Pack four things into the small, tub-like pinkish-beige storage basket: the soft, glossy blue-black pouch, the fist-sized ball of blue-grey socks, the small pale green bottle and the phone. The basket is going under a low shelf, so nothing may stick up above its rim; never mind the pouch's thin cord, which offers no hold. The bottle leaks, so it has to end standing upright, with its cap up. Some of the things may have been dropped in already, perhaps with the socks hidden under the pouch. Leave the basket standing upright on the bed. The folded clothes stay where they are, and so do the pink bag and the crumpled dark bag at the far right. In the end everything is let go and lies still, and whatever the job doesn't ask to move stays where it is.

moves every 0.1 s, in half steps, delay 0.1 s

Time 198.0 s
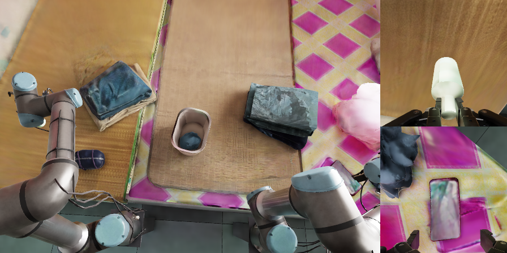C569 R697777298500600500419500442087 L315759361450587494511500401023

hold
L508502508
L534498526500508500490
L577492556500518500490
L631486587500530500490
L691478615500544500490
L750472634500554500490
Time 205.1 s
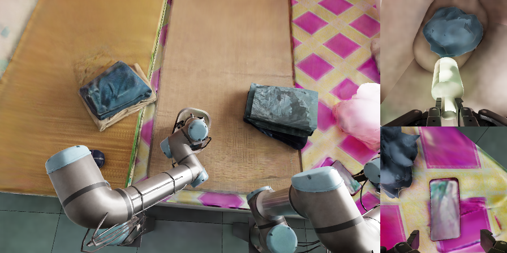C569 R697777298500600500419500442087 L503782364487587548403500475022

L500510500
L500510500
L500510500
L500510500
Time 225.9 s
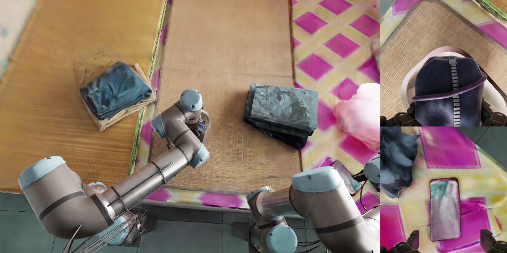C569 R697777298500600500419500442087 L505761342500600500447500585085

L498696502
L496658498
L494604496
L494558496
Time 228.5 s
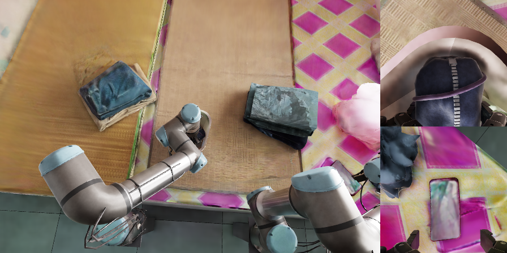C569 R697777298500600500419500442087 L505789342500600500447500585085

L500512498
L500512498
L500512498
L500514498
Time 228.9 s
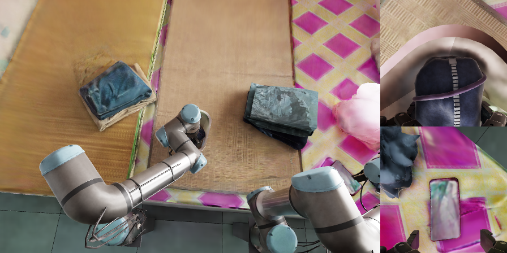C569 R697777298500600500419500442087 L505790342500600500447500585085

L500514498
L500512498
L500510498
L500508498
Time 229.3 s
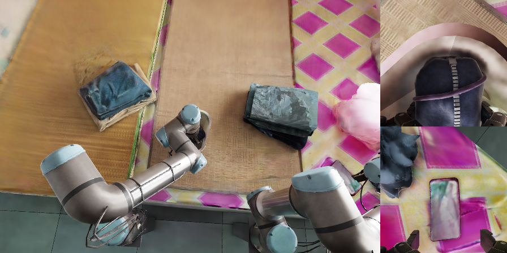C569 R697777298500600500419500442087 L505791342500600500447500585085

L500506498
L500506498
L500506498
L500504498
L500504498
L500504498
L500504498
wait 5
L500502498500500500514
L500500498
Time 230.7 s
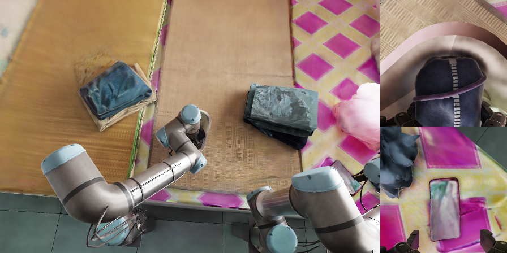C569 R697777298500600500419500442087 L505791342500600500447500585085

hold
hold
L500488498
L502476500
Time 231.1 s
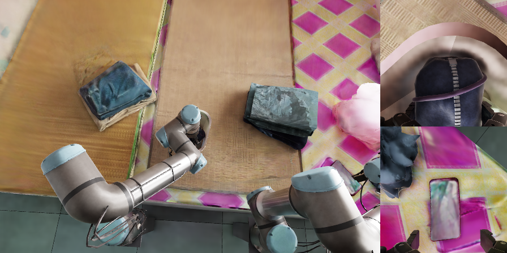C569 R697777298500600500419500442087 L505791342500600500447500585088

L502476500
L504478502
L504484502
L504490502
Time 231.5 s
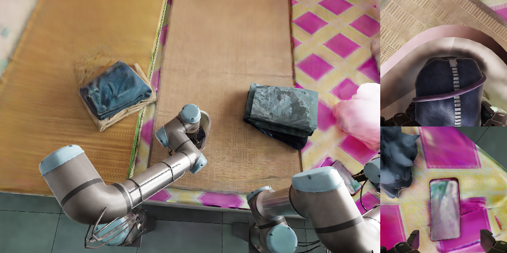C569 R697777298500600500419500442087 L505789342499600500447500585088

L504494502
hold
hold
hold
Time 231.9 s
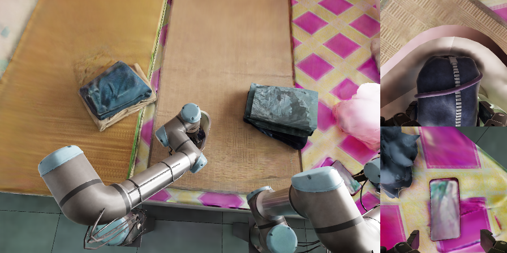C569 R697777298500600500419500442087 L505788342500600500447500585087

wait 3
L498504498
L498504498
L498504498
hold
hold
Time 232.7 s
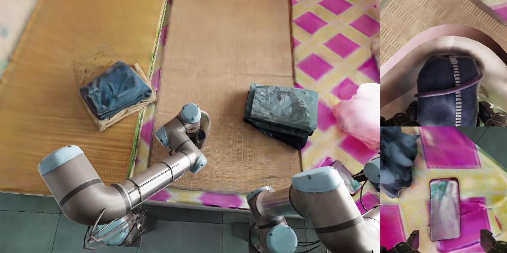C569 R697777298500600500419500442087 L505788342500600500447500585087

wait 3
L484462501
L450394499
L432358496
L438372498
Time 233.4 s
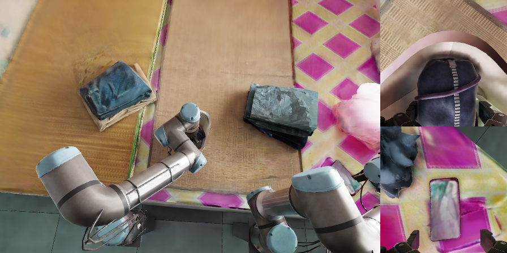C569 R697777298500600500419500442087 L503785342499600500447500585087

L454406497
L472444498
L486470499
L494484500
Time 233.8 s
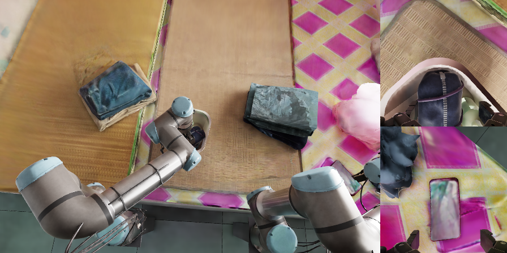C569 R697777298500600500419500442087 L497772341499600500447500585087

L498490502
L500494502
L500496502
hold
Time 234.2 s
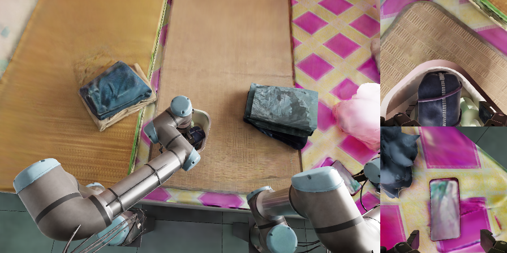C569 R697777298500600500419500442087 L497771341500600500447500585087

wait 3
L472498504
L400490508
L310482503
L235478489
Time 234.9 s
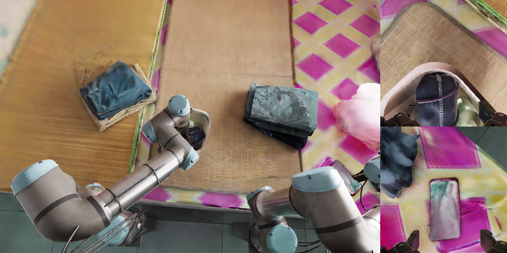C569 R697777298500600500419500442087 L493770342500600500447500585087

L271482485
L268486469
L312492465
L364496470
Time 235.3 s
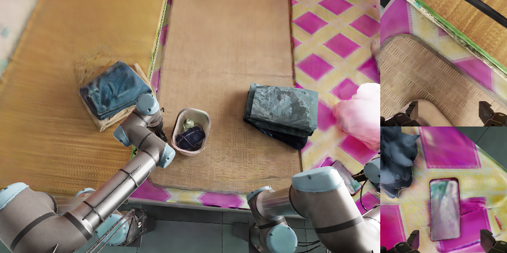C569 R697777298500600500419500442087 L464767341500600500447500585087

L413500477
L453502485
L475502491
L488502495
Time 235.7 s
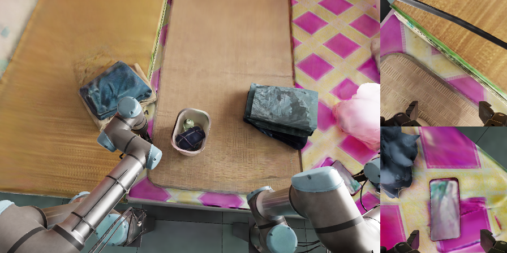C569 R697777298500600500419500442087 L452767338500600500447500585087

L494502496
L498502498
hold
hold
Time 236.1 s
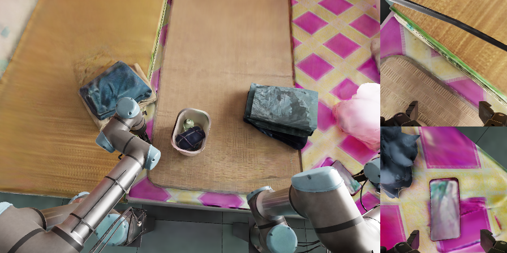C569 R697777298500600500419500442087 L450767338500600500447500585087

hold
R502508500
R510532497502500498500
R518564495506500494500
R525600491509498489500
R527628484511498487500
R525646479513498483500
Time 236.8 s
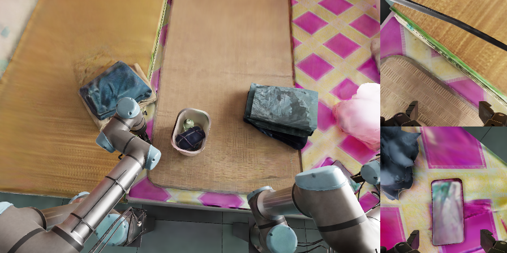C569 R698782297502600501419502442087 L450767338500600500447500584087

R517648475513498483500
R506638474513498483500
R499618474511498483500
R495588478507500488500
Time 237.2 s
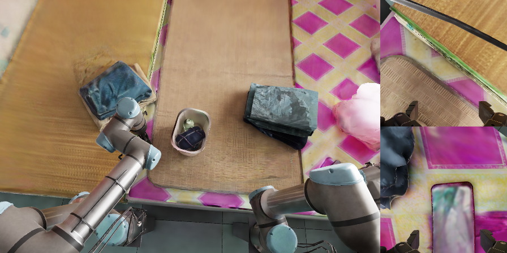C569 R701799295509599507420511442087 L451767338500600500447500585087

R495558484506500492500
R495534490
R498518494
R498510498
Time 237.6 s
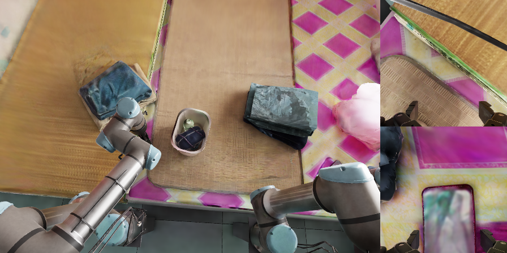C569 R701809293514599510420517442087 L451767338500600500447500585087

R498504498
hold
hold
hold
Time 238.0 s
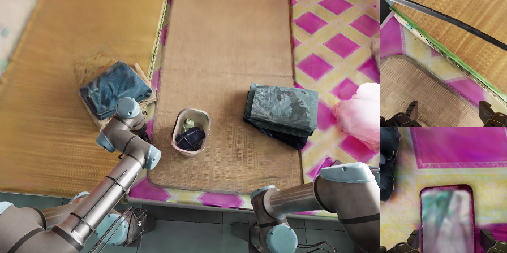C569 R701810292514598511420517442087 L451767338500600500447500585087

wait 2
R502504502
R502508502
R504512502
R504510502
R506510504
R506508506
R508508506
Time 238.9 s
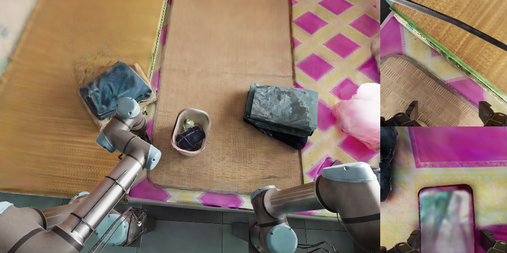C569 R701811292514599510420517442087 L451767338500600500447500585087

R508504508
R508504508
R508502506
R508502506496500502500
